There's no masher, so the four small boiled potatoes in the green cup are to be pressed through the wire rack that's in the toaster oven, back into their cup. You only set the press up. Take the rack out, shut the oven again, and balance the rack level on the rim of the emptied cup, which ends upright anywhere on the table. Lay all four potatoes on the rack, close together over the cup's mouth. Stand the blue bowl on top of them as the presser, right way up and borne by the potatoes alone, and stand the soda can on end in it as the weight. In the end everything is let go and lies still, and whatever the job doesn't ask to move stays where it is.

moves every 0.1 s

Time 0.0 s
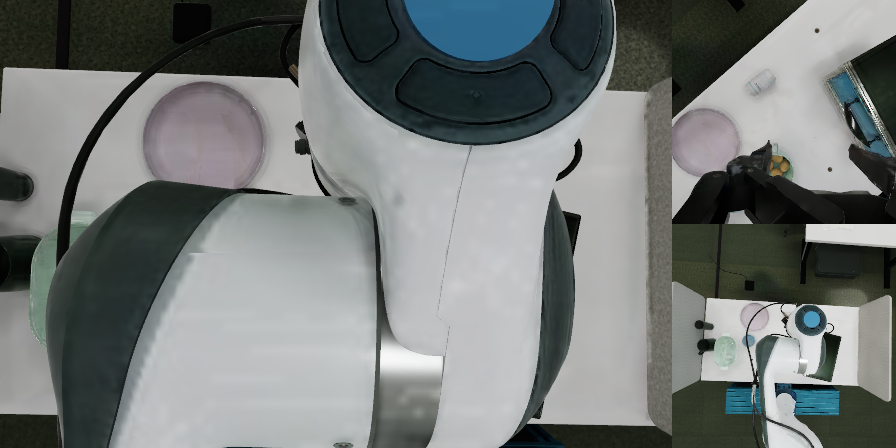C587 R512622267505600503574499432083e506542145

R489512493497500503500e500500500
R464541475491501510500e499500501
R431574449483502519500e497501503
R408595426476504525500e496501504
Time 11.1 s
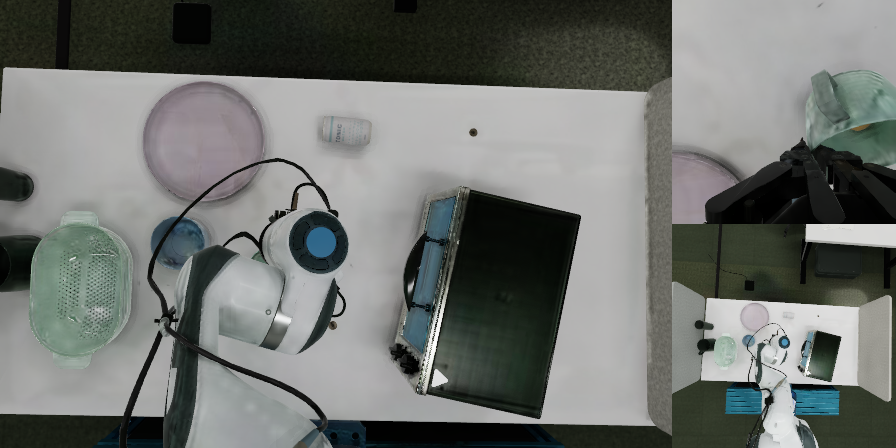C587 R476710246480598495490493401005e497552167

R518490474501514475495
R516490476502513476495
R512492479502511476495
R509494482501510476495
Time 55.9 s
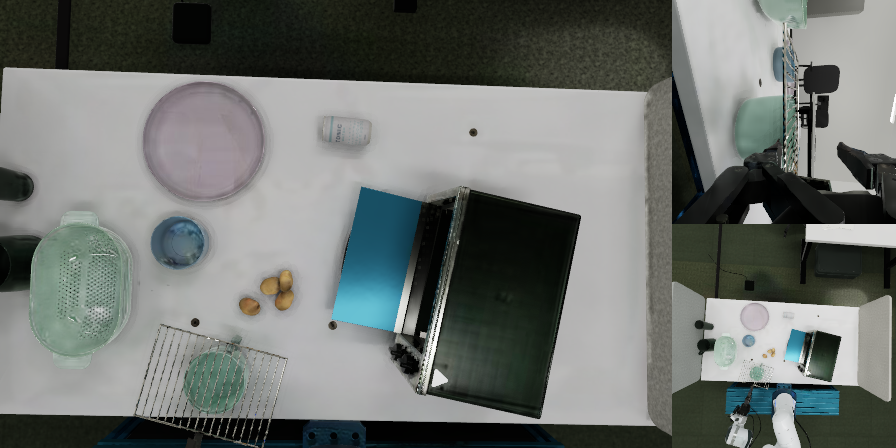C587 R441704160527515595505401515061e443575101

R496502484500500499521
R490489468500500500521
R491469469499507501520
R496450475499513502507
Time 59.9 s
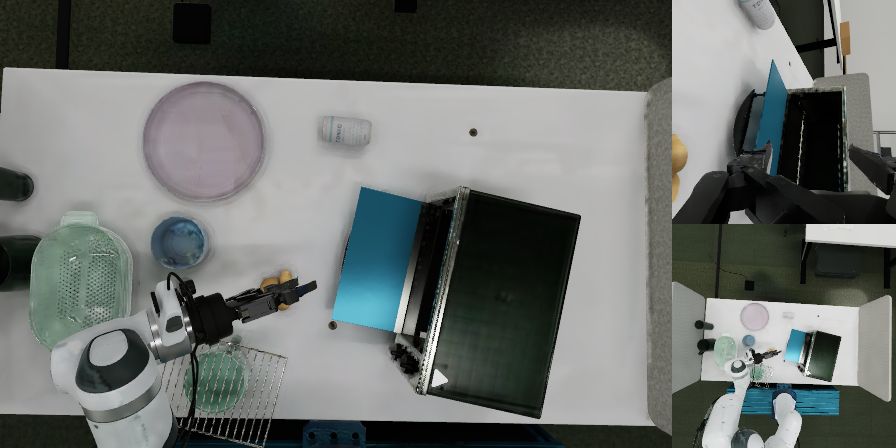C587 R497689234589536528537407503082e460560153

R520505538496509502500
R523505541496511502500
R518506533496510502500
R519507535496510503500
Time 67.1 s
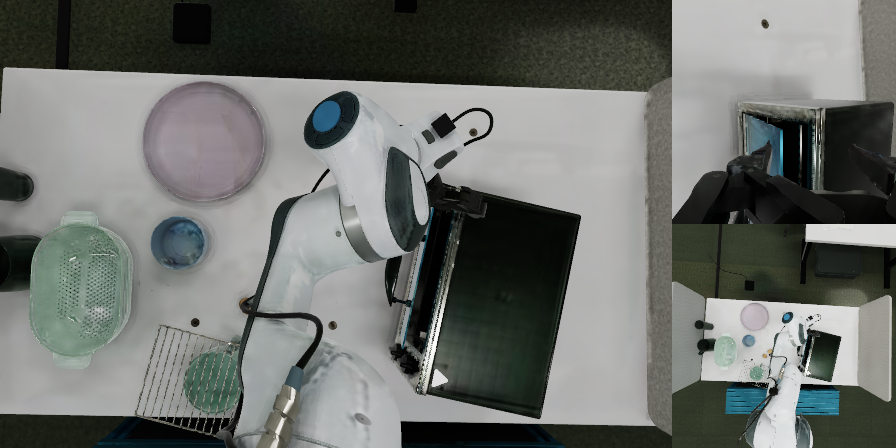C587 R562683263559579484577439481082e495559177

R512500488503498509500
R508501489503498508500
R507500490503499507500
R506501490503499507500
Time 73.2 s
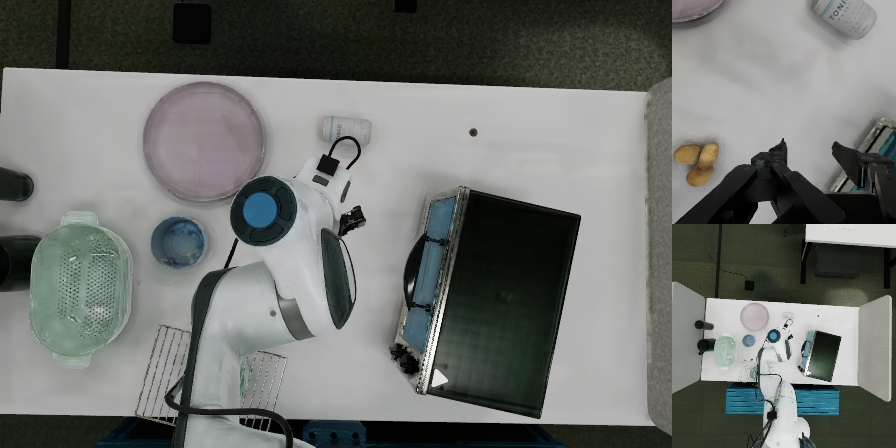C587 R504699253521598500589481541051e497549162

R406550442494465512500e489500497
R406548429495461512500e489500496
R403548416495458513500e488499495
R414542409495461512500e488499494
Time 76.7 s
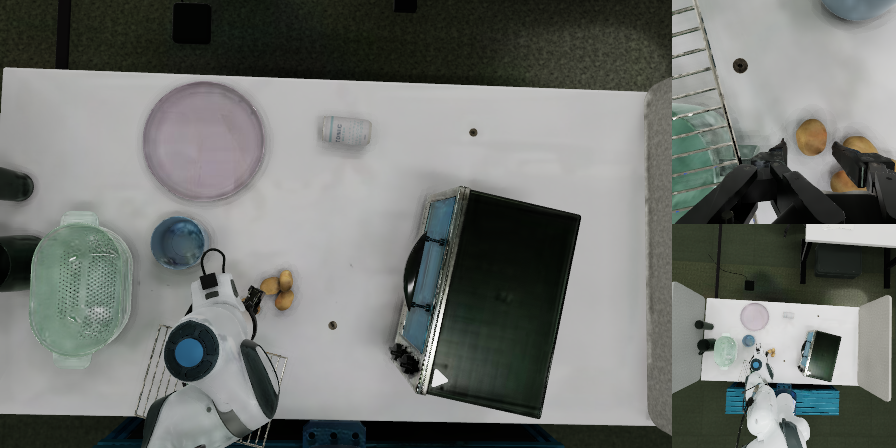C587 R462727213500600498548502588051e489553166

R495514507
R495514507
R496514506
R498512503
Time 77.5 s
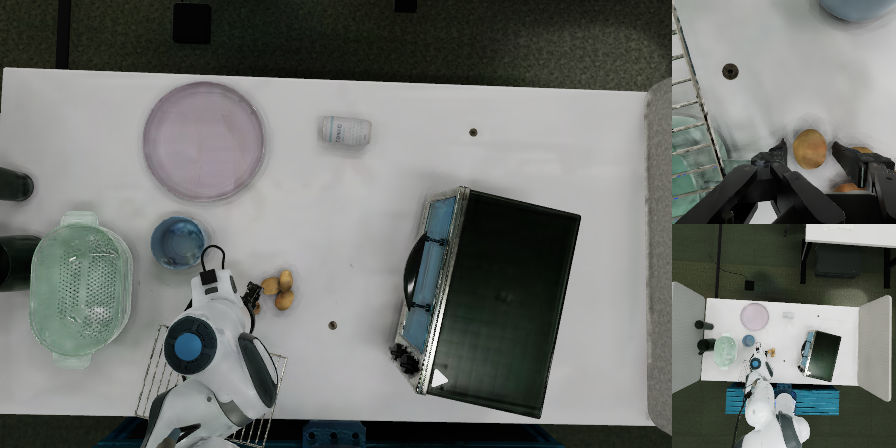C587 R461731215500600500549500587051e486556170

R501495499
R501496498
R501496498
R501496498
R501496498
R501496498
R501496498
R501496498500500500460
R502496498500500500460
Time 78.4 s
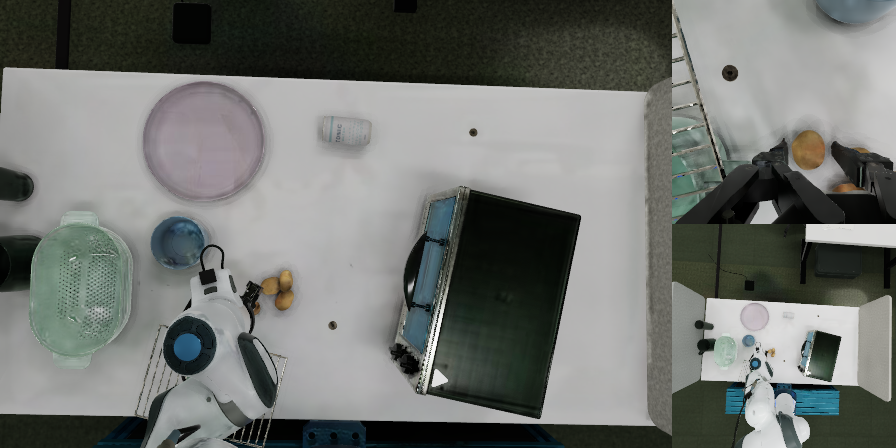C587 R460731216500600500549500587042e487556169

R502497497500500500460
R502498497499500500465
R501499498499500500466
R500500499499500500467
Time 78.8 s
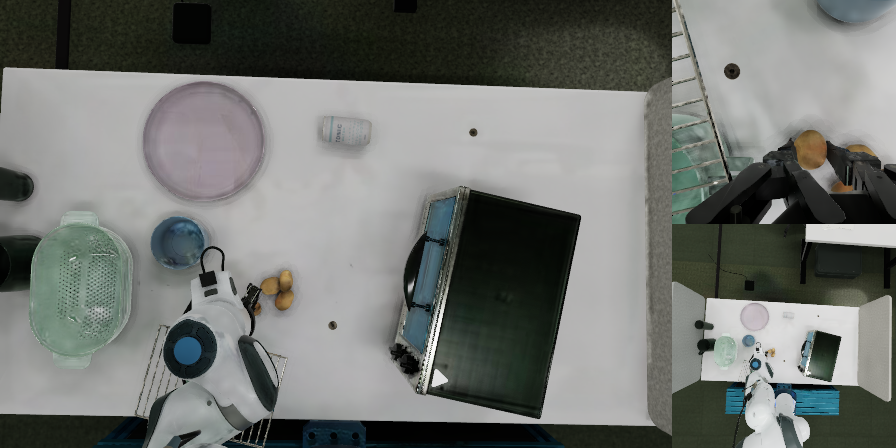C587 R461730215500600500549500587033e487555169

R500501500499500500467
hold
hold
hold
hold
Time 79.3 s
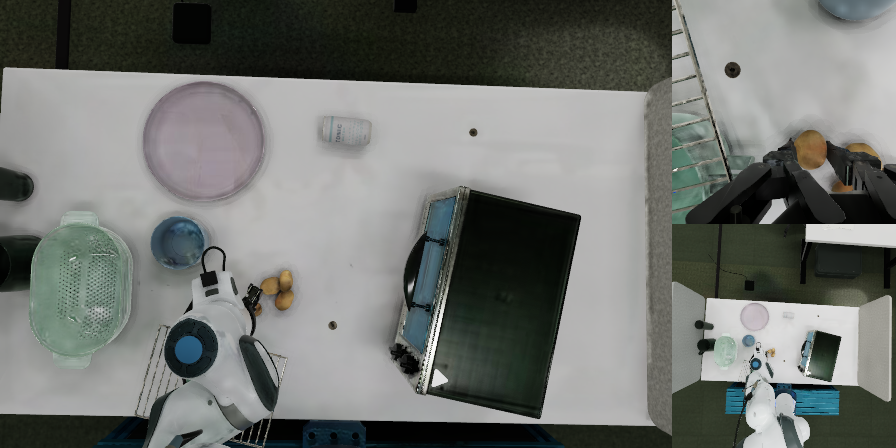C587 R461730215500600500549500587033e487555168

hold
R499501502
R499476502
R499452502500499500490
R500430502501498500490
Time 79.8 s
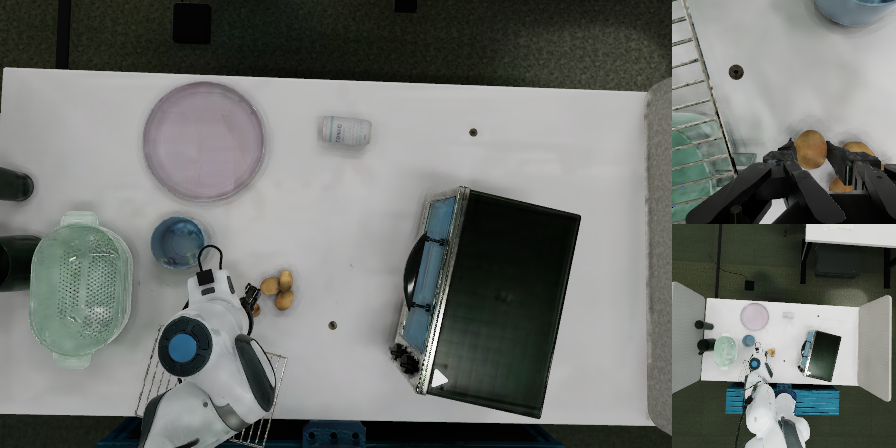C587 R461725215501600499549501587033e489552164

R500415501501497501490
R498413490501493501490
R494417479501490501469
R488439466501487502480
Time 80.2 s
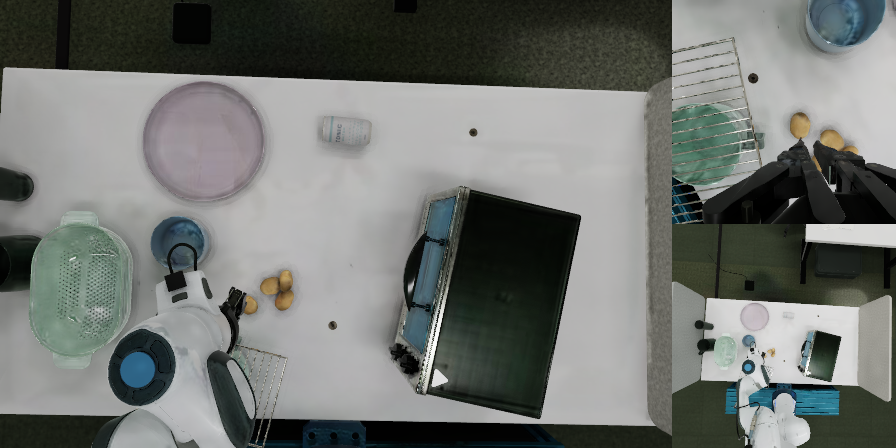C587 R460700215502600499543500590005e496542143

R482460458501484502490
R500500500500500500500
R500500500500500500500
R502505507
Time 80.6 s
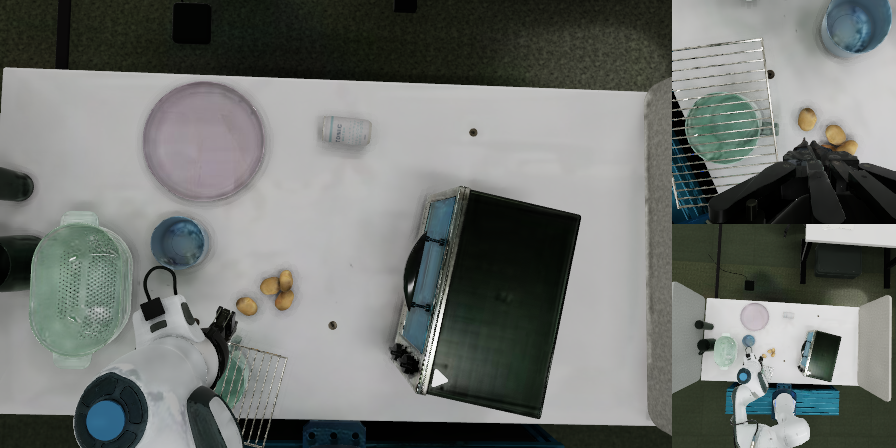C587 R459693210503600500537499593000e499540131

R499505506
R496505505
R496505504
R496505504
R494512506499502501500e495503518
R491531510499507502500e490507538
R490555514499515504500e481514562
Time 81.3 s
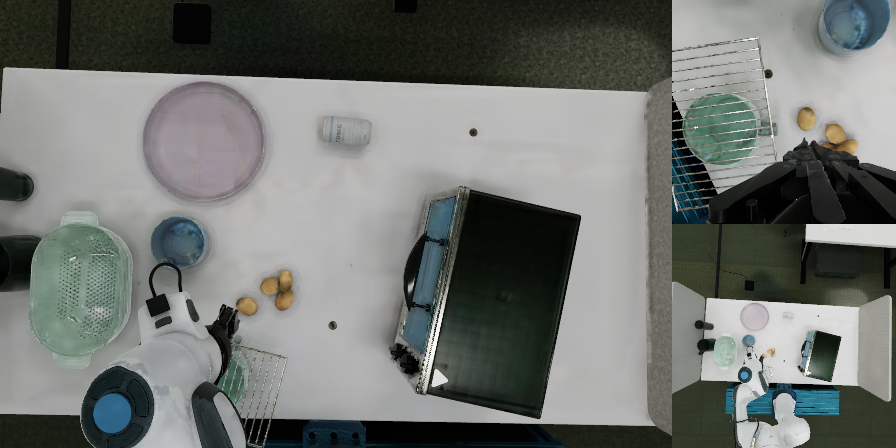C587 R459695211502600500541499591000e498541135

R492577516500521504500e472523582
R496587513500523502500e466530587
R499576509499519500500e468530574
R497550507500512499500e476523549
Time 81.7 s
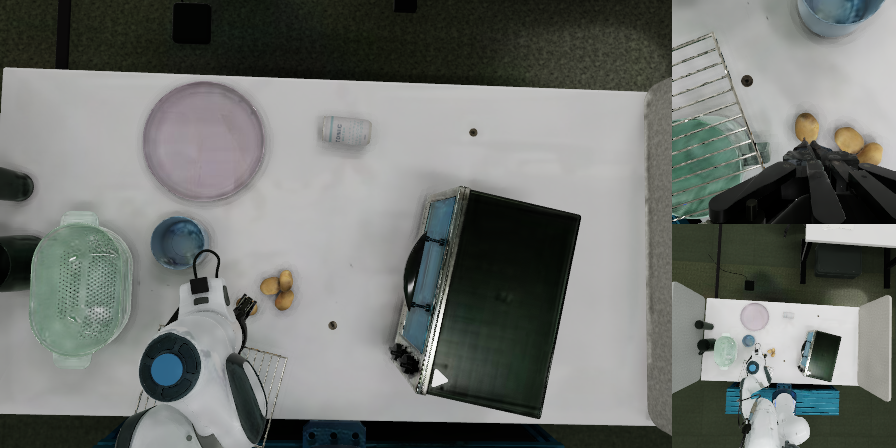C587 R460716213500600498558501582000e492546154

R495526508501506500500
R493508509502503500500
R494499508503502501500
R495498505503502500500
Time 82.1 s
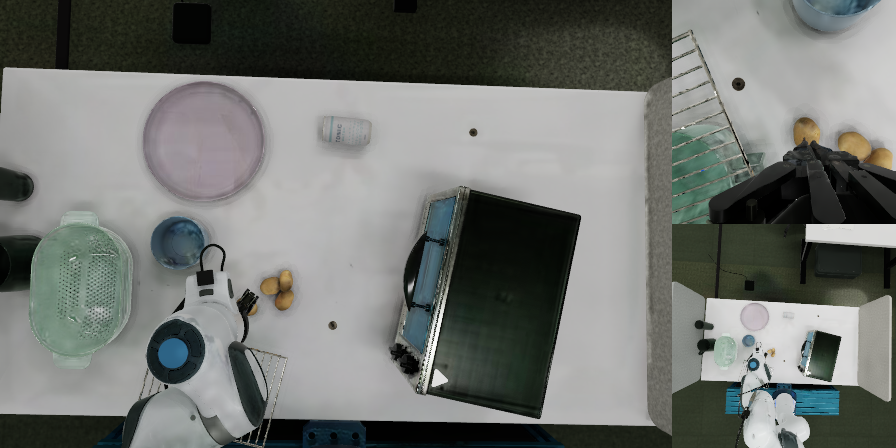C587 R460720214500600498560501580000e489549160

R496499503502502500500
R497500502
R498500501
hold
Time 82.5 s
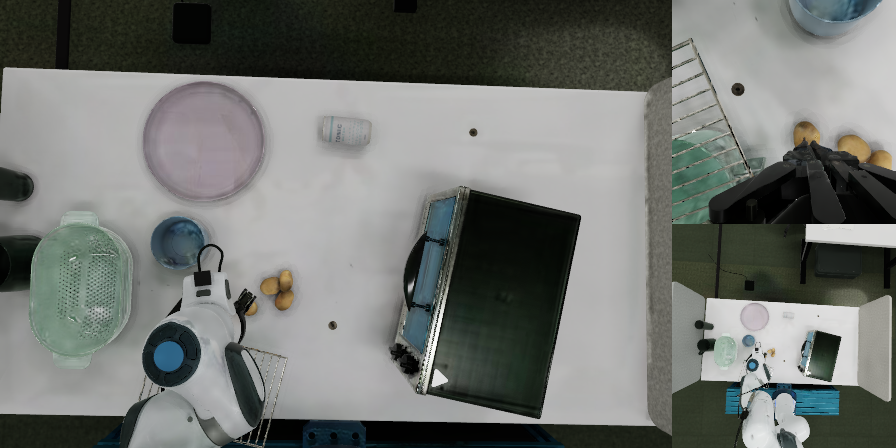C587 R459720215500600499561500579000e489549159

hold
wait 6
Re501500500
Re501500500
Re501500500
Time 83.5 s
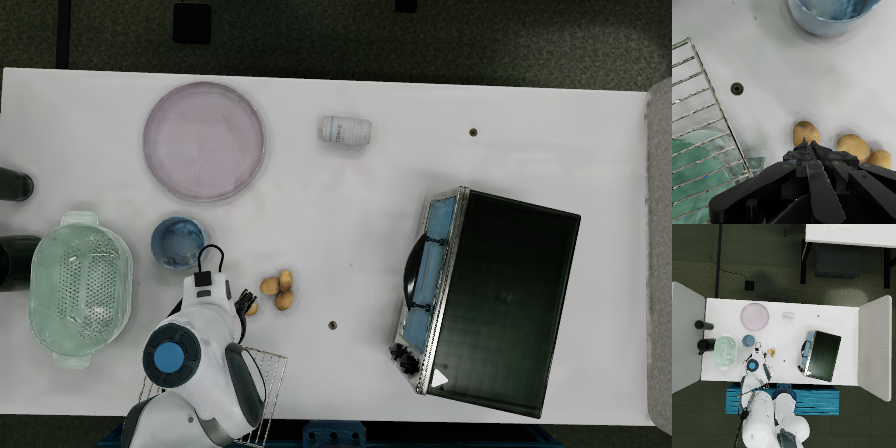C587 R459720215501600500561500579000e489549159

Re501500500
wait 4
Re501500500
Re501500500
Re501500500
Re501500500
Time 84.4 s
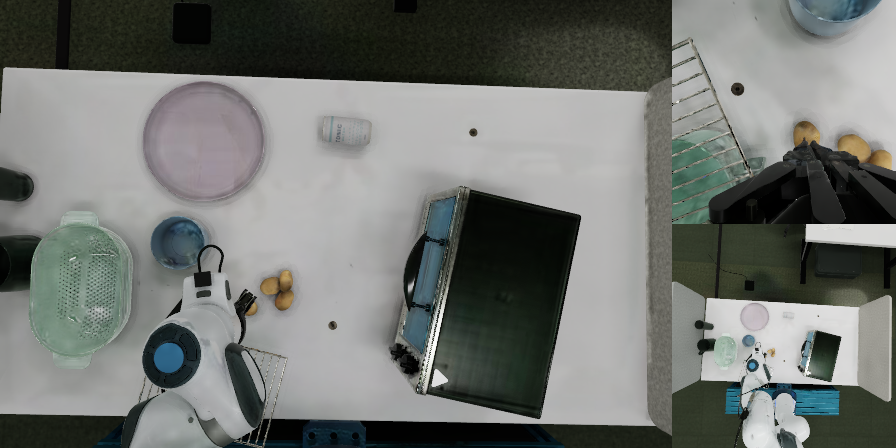C587 R459720215501600500561500579000e489549159

hold
hold
hold
hold
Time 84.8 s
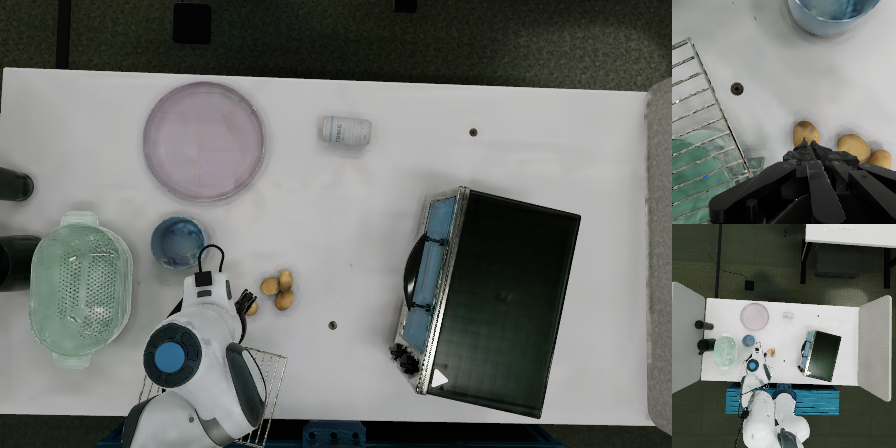C587 R459720215500600500561500579000e489549159

R500500500500500500540
R500500500500500500540
R500500500500500500540
R500500500500500500537
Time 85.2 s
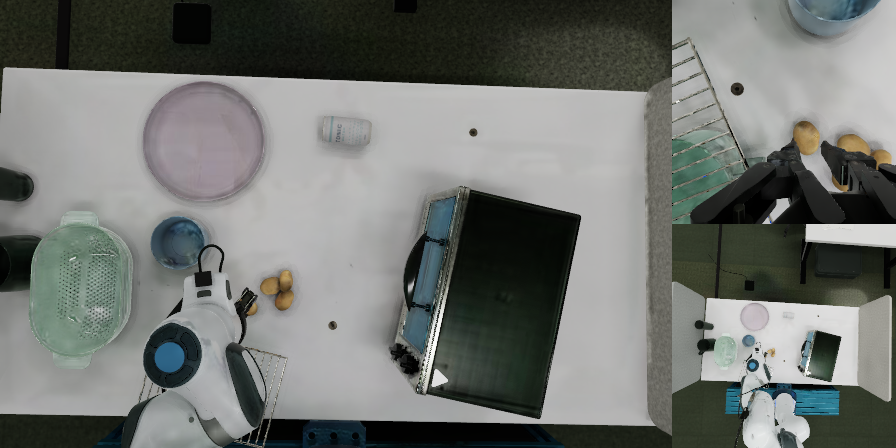C587 R459720215500600500561500579033e489549159

R500500500500500500525
R500500500500500500512
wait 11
R500508500
R501514500
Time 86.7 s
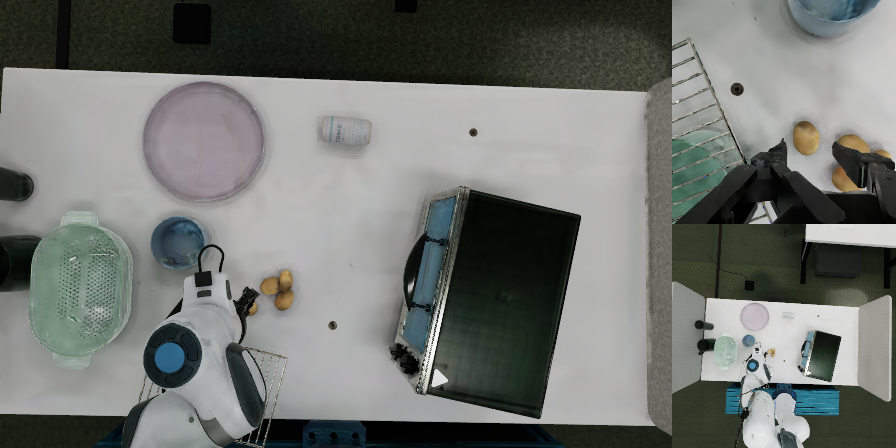C587 R459720215500600500561500579051e489549160

R501519500500499500500
R501521500
R501521500
R501517501
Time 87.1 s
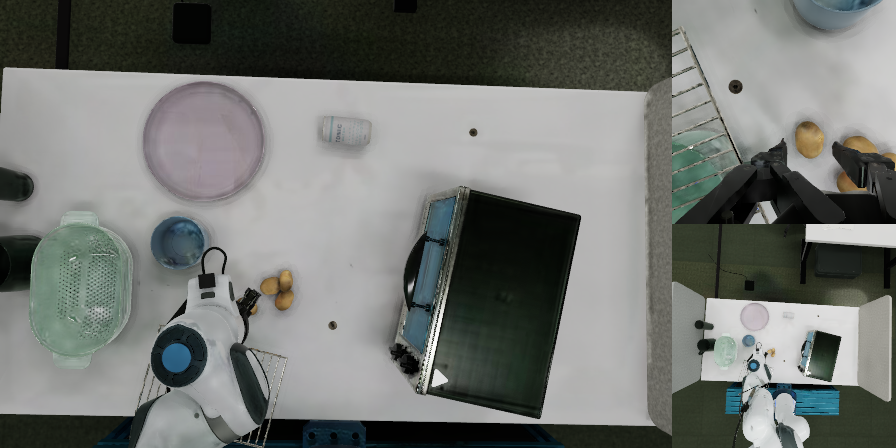C587 R459725214500600500561500580051e487551163

R501514503
R501513504
R500513505500499500500
R500513506
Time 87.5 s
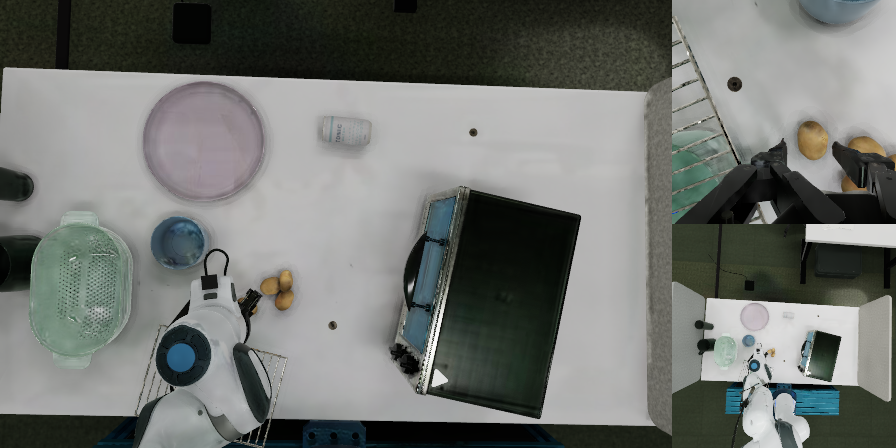C587 R459727213500600500560500580051e486553165

R501511506
R501509506
R501507506
R501506506
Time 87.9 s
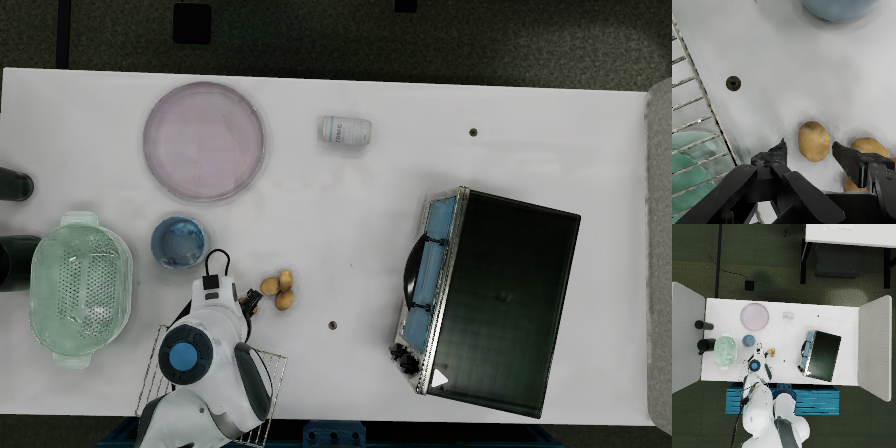C587 R459729213500600500560500580051e486554166

R501505506
R501505506
R501504504
R501502502
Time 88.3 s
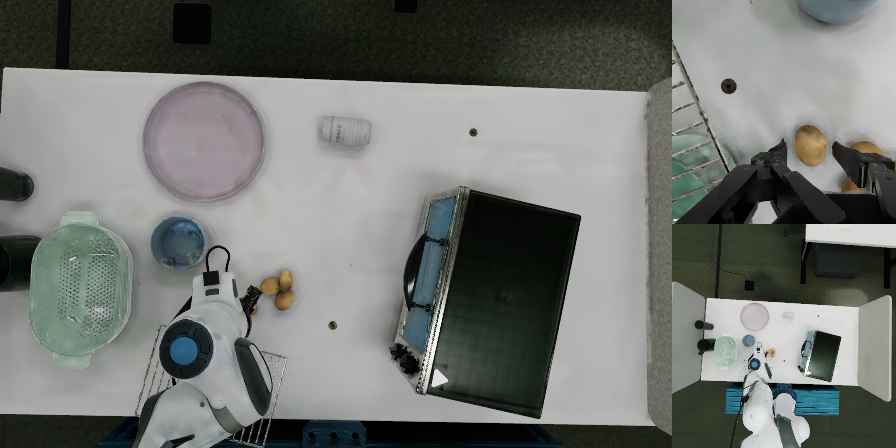C587 R459730215500600500560500580051e486555168

hold
hold
hold
hold
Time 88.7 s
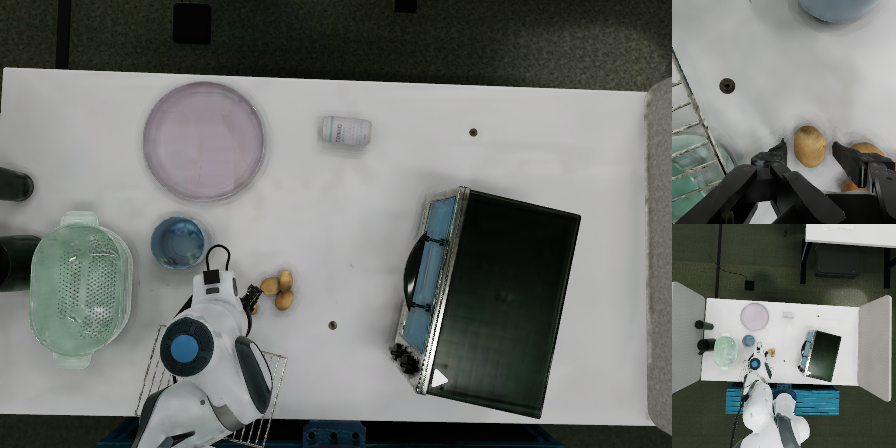C587 R459730215500600500560500580051e485555168

hold
hold
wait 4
R500498499500500500460
R500498499500500500460
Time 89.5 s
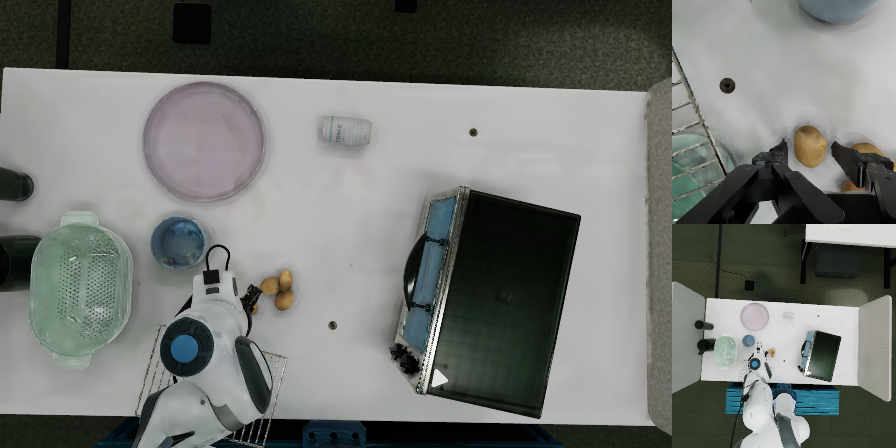C587 R459730215500600500560500580043e485555168

R500498499500500500460
R501499499500500500464
R501499499500500500465
R501499499500500500466
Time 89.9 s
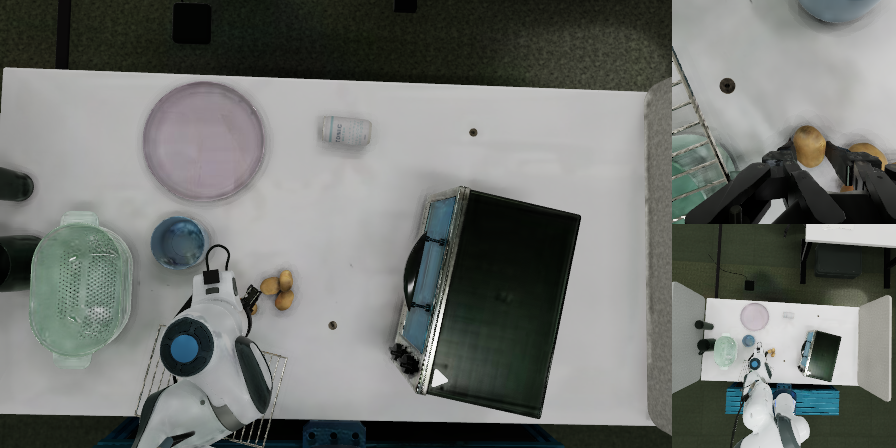C587 R459730215500600500560500580034e486555168

R501499499500500500466
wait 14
R499476500
R499452500
R499430499500498500490
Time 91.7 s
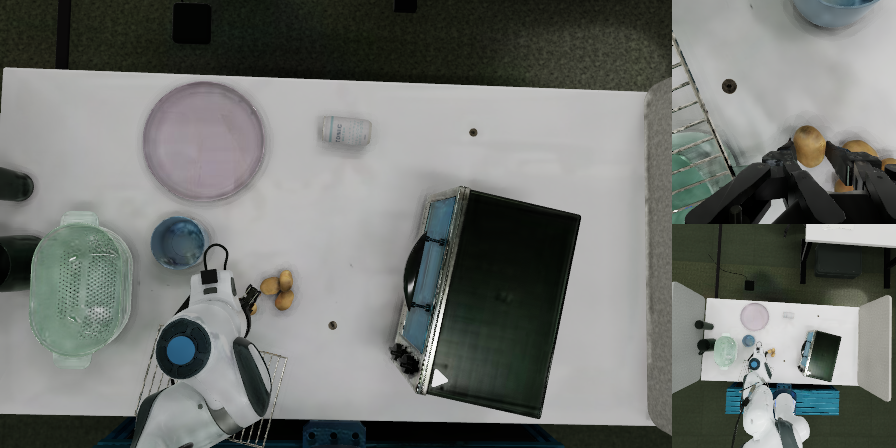C587 R459725216500600500559500581034e488552163

R499416497500497500490
R496413488500494500490
R494416479500491501490
R489438468500487501490
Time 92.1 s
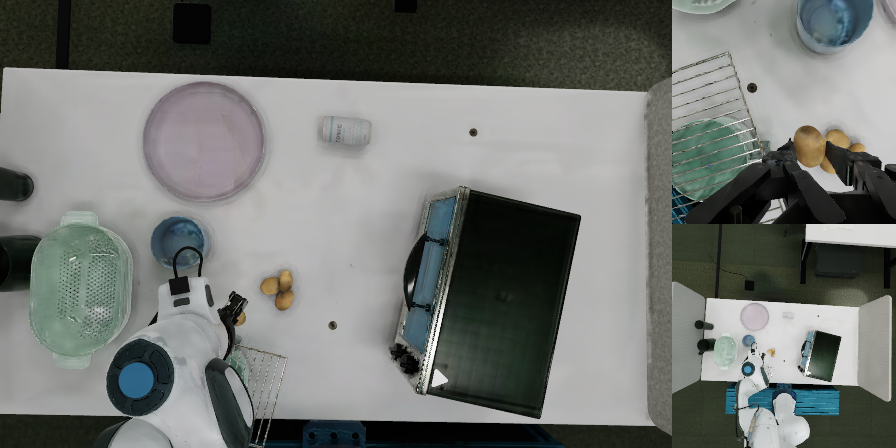C587 R458700214501600500553499585034e496542142

R485459461500485501490
R482476457499484500490
R479490455499483500490
R478497457499483500490
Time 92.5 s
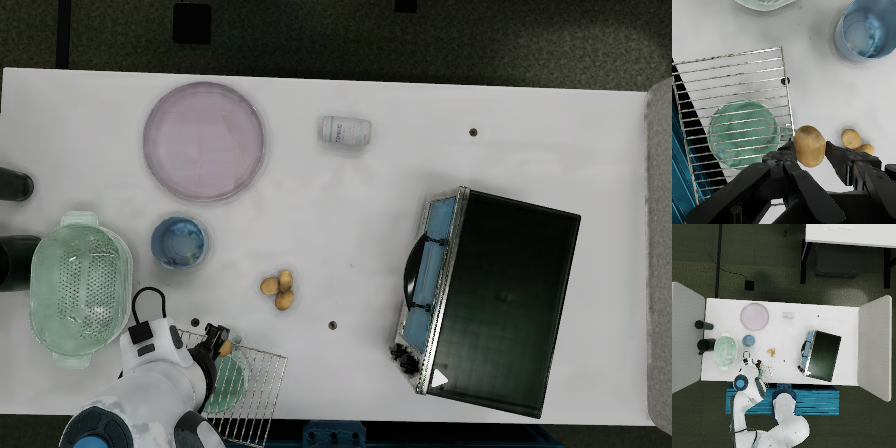C587 R453692201501600501537499593034e502539127

R480500462499484501490
R484500472499488501490
R486503480500490501490
R488505486500492501490
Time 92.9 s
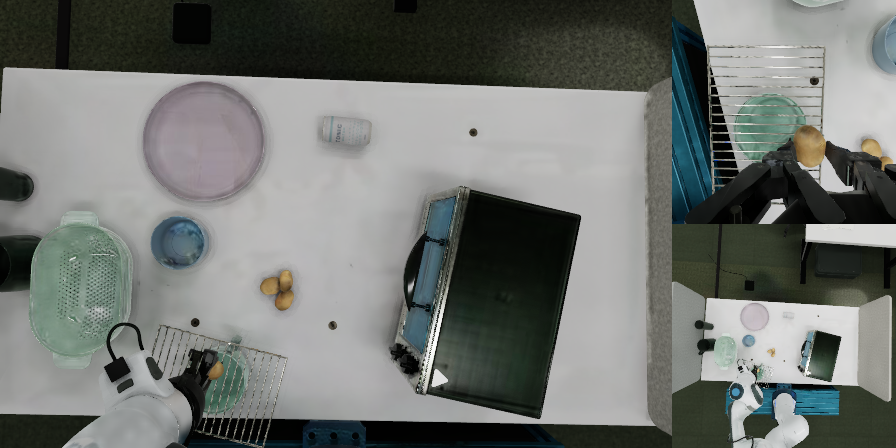C587 R450693192502600499524500597034e503539123

R488507489500492501490
R487507492501493502490
R487507494501495502490
R487507495501496502490
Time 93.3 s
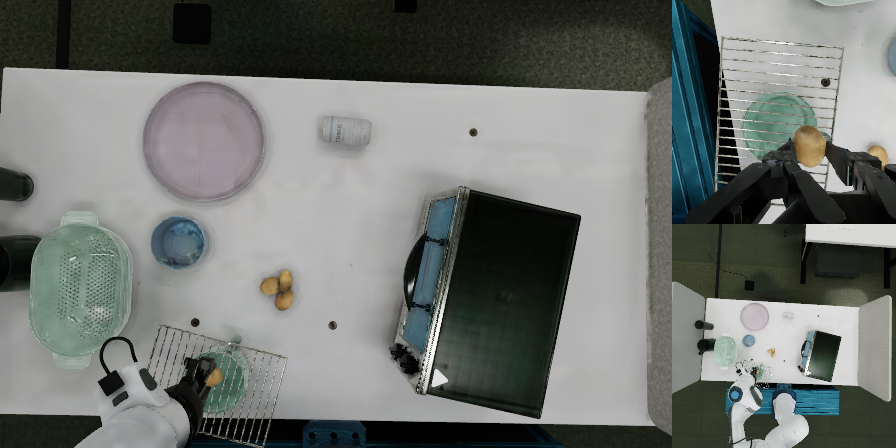C587 R449695188502600500517500599034e503539123

R487507495500496502490
R487507495500496502490
R487508496500496502490
R487507498500497502490
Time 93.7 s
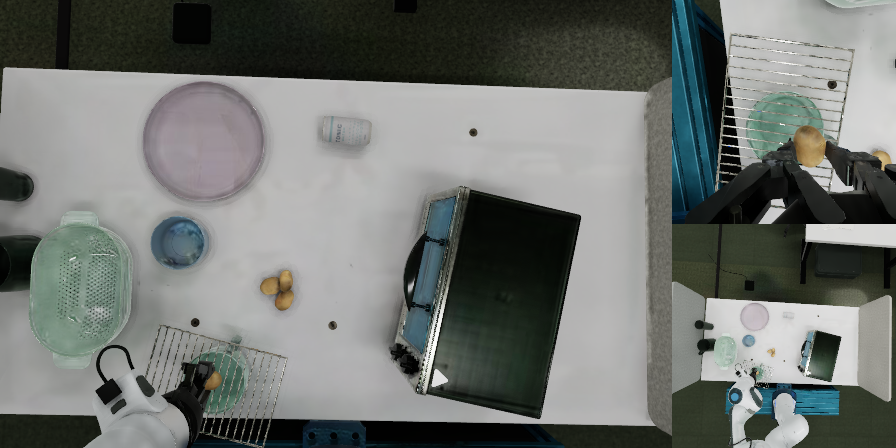C587 R448696186501600500512500599034e503539122

R488505500
R488504501
R489504502
R489504502
